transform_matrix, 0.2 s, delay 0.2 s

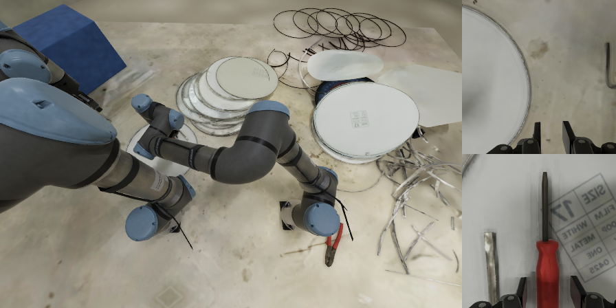R 433 350 34, -1 0 -100, -67 74 0, 47. L 494 638 236, 0 0 -100, 50 86 0, 25. Camera 65 21 772, 34 -3 -94, -2 -100 2
right matrix: -0.739 -0.673 -0.007 0.433 -0.673 0.739 -0.005 0.350 0.008 0.001 -1.000 0.034; gripper: 0.047
left matrix: -0.865 0.502 -0.001 0.494 0.502 0.865 0.004 0.638 0.003 0.003 -1.000 0.236; gripper: 0.025

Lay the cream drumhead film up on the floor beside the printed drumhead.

right matrix: -0.589 -0.807 0.048 0.458 -0.807 0.590 0.006 0.296 -0.033 -0.035 -0.999 0.142; gripper: 0.046
left gripper: 0.026
